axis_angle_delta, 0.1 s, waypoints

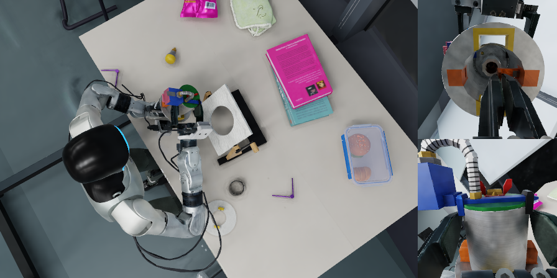R 286 69 257, 48 84 26, 75 -24 -62, 71. L 264 95 199, 39 -44 81, 75 -36 -56, 3. Camera 157 -260 1229, 12 20 -97, 85 -53 0

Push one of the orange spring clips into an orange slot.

right position: -0.5 0.3 0.2; rotation: 0.33 -0.15 0.93 1.2; gripper: 5.8
left position: 0.4 0.0 -0.2; rotation: 0.21 0.97 -0.11 1.8; gripper: 0.0
